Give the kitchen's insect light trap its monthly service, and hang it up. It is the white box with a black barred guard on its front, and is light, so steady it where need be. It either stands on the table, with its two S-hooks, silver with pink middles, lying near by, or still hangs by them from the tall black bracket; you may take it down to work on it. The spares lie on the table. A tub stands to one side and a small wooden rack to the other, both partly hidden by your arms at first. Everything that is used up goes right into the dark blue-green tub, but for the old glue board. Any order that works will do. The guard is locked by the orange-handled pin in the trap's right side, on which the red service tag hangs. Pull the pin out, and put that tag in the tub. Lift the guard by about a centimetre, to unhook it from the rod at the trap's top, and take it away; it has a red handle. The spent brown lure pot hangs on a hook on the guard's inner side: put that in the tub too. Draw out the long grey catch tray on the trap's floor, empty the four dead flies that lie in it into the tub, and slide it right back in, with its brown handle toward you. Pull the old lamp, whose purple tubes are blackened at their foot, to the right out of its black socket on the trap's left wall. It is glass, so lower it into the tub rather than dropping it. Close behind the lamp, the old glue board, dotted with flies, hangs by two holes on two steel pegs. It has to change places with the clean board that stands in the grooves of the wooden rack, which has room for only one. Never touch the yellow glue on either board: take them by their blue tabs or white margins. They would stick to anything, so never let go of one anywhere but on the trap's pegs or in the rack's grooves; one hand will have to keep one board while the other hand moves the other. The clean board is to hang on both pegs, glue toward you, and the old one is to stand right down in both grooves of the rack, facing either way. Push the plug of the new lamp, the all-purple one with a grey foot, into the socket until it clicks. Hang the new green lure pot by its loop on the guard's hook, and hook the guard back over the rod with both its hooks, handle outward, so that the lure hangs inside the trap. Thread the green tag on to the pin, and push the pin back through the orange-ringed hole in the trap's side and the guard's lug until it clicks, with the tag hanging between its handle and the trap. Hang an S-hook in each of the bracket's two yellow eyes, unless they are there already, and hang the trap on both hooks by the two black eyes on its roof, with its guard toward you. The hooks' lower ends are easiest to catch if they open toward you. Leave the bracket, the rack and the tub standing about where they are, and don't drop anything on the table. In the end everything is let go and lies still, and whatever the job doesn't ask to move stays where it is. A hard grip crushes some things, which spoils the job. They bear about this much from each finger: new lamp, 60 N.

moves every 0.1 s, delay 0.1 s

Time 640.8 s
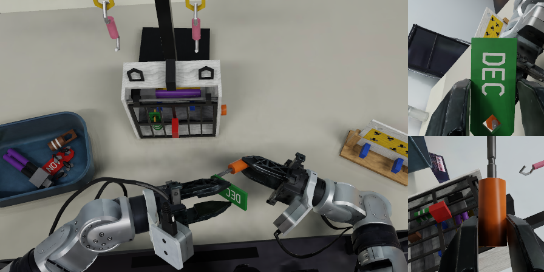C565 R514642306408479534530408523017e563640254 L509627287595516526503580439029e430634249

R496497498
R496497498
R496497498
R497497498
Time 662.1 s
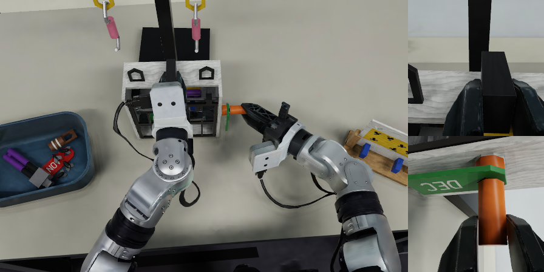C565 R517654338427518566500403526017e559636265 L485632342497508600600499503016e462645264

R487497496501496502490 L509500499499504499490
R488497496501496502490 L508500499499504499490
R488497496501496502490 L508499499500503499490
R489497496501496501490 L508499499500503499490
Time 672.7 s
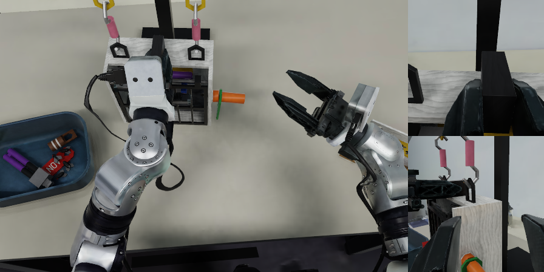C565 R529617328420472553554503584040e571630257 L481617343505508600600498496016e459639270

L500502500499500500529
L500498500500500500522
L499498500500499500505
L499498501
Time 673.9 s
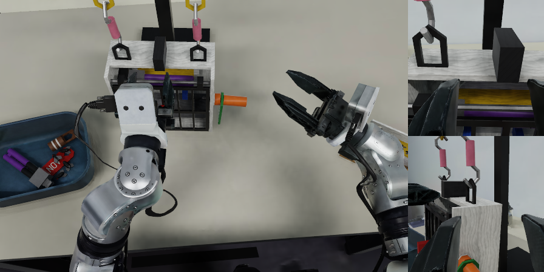C565 R529617328420472553554503584040e571630257 L477619331505510599600499495043e457644264

L478499472501509498500
L476497473499509498500
L477497474497508499500
L485499482498506499500
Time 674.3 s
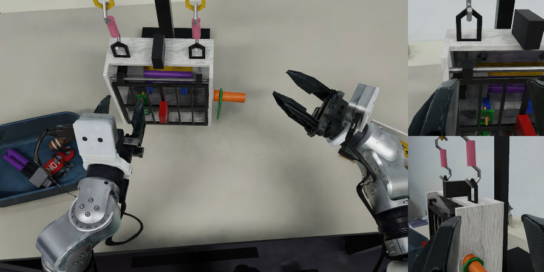C565 R529617328420472553554503584040e571630257 L468619322513510599599498487043e448646255

L489500484497503500500
L490501485496501501500e482494490
L490502485496501502500e479492489
L493502487496502501500
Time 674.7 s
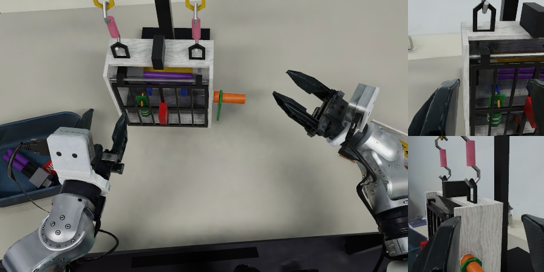C565 R529617328420472553554503584040e571630257 L463619316516514598599499484043e443645251

L494501490497501499500
L494501492
L495502492497500501500
L495502493e488494491
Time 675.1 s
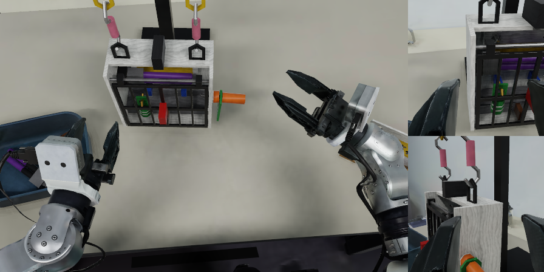C565 R529617328420472553554503584040e571630257 L460619313516516597599498484043e438643248

L495502493497501501500
L495502494
L498501496
L499501498
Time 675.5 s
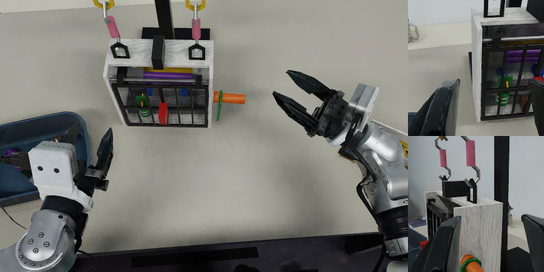C565 R529617328420472553554503584040e571630257 L459619310516519597599500484043e435641246

hold
hold
hold
hold
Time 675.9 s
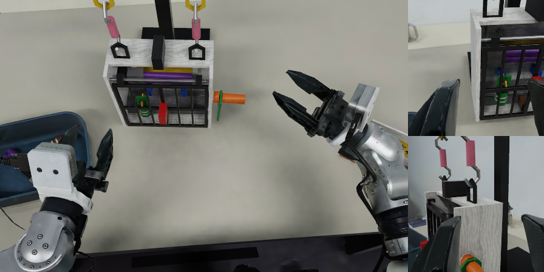C565 R529617328420472553554503584040e571630257 L459619310516519597599499483043e435641245

hold
hold
hold
hold
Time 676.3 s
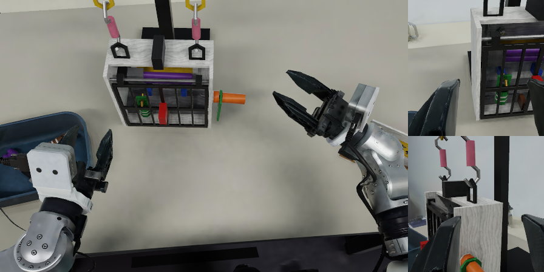C565 R529617328420472553554503584040e571630257 L459619310516519597599499483043e435641245

hold
hold
hold
hold
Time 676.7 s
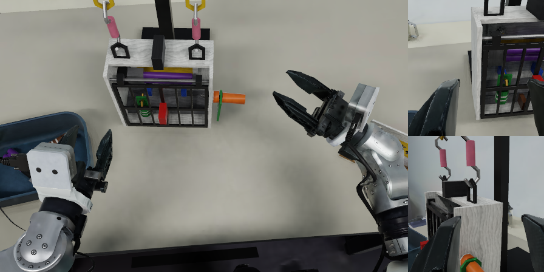C565 R529617328420472553554503584040e571630257 L459620310516519597599499484043e435641245

hold
hold
hold
hold
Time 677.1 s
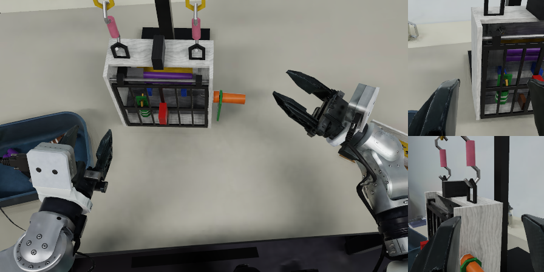C565 R529617328420472553554503584040e571630257 L458620310516519597599499484043e435641245

hold
hold
hold
hold
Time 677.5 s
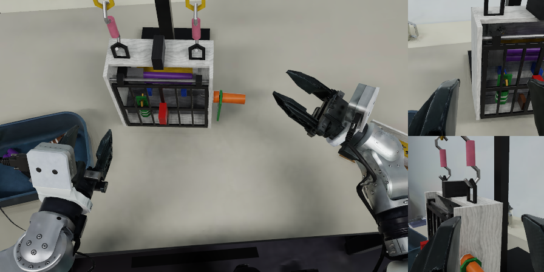C565 R529617328420472553554503584040e571630257 L459620310516519597599499484043e435641245

done
